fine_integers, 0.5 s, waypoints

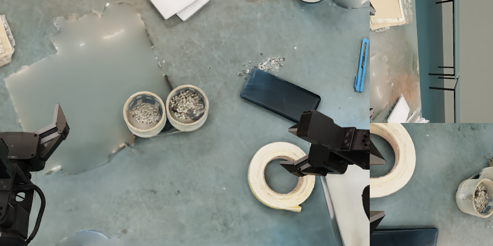R 337 -246 47, 26 51 -82, 90 -44 1, 63. L 468 221 189, 96 -15 -23, -16 -99 0, 107. Camera 195 -9 946, 24 -4 -97, -16 -99 0
33719,-24613,4661,-23253,-14460,-7301,6253,46827,22147,18908,23817,-1934,18854,10660

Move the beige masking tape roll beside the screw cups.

33538,-24422,2331,-23218,-14442,-7273,6224,46827,22147,18908,23817,-1934,18854,10660
